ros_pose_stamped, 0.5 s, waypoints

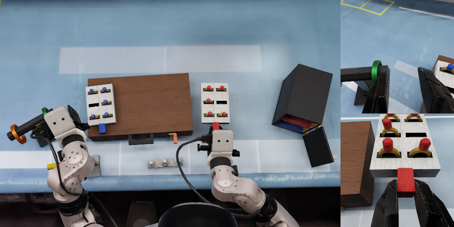R 286 -88 98, 88 -1 -48, 0 -100 0, 16. L 318 302 156, 77 42 -47, 48 -88 0, 33. Camera 98 33 940, 27 0 -96, 0 -100 0
right_pose: {position: {x: 0.2862, y: -0.0885, z: 0.0975}, orientation: {x: 0.860, y: -0.001, z: 0.510, w: 0.002}}
right_gripper: {position: 0.0159}
left_pose: {position: {x: 0.3184, y: 0.3020, z: 0.1565}, orientation: {x: -0.832, y: -0.211, z: -0.498, w: 0.126}}
left_gripper: {position: 0.0326}

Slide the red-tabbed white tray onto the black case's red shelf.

right_pose: {position: {x: 0.1912, y: -0.1814, z: 0.0785}, orientation: {x: 0.858, y: -0.008, z: 0.513, w: 0.002}}
right_gripper: {position: 0.0000}
left_pose: {position: {x: 0.3183, y: 0.3020, z: 0.1563}, orientation: {x: -0.832, y: -0.211, z: -0.498, w: 0.126}}
